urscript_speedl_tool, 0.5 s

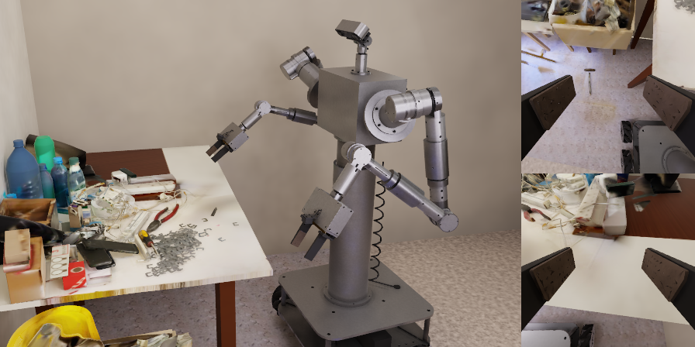R -201 720 2189, -74 62 -26, -34 0 94, 78. L 116 708 1344, -52 82 -22, -36 2 93, 78. Camera 839, 0 34 94, 100 0 0

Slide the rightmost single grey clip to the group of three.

speedl(in_tool([0.002, -0.090, 0.057, 0.10, -0.11, 0.04]), a=5) # right
rq_move(2) # right
speedl(in_tool([0.000, 0.001, 0.000, 0.00, 0.00, 0.00]), a=5) # left
rq_move(0) # left
